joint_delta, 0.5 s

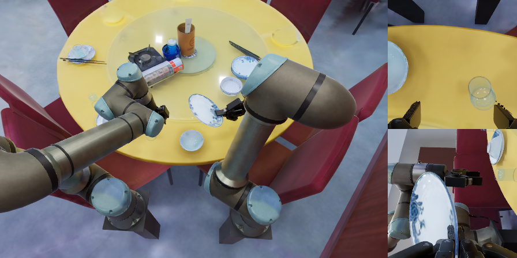R joints 58 -71 113 -41 -50 91, 351 -107 224, -31 95 0, -1 0 -100, 5. L joints 61 -105 136 -126 -97 -32, 351 166 135, 1 -14 -99, -4 99 -14, 87. Camera -181 -21 979, 52 2 -86, 5 -100 1

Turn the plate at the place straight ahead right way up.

R500500500500500500495 L499584611197335468501
